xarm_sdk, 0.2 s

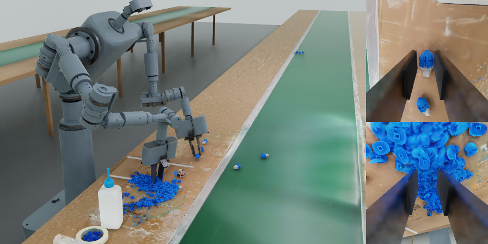R 358 -245 45, -16 10 -98, -54 -84 1, 27. L 438 67 35, 28 -9 -96, -95 -20 -26, 24. Camera 987 -1685 865, -31 89 -34, 94 33 0
right.set_servo_cartesian([358.2, -244.5, 44.6, 179.7, 10.9, -33.0])
right.set_gripper_position(258)
left.set_servo_cartesian([438.5, 67.4, 35.3, -164.8, -8.1, -80.5])
left.set_gripper_position(233)

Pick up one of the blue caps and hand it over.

right.set_servo_cartesian([358.3, -244.3, 41.8, 179.6, 10.9, -32.9])
right.set_gripper_position(244)
left.set_servo_cartesian([438.6, 68.3, 33.2, -164.8, -8.1, -80.5])
left.set_gripper_position(185)
